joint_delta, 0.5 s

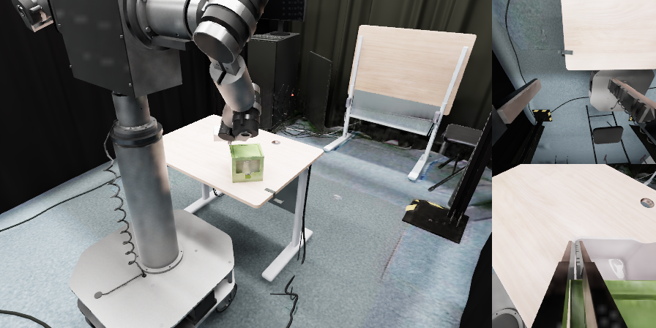R joints 133 -105 -26 26 11 -9 -108, 448 -10 124, 47 48 -74, 71 -70 0, 2. L joints -109 -65 124 -116 -35 117 -44, 350 455 310, -3 1 -100, -2 -100 -1, 78. Camera -523 -865 774, 68 53 -51, 62 -79 1

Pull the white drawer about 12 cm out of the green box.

R494493508485486509503514
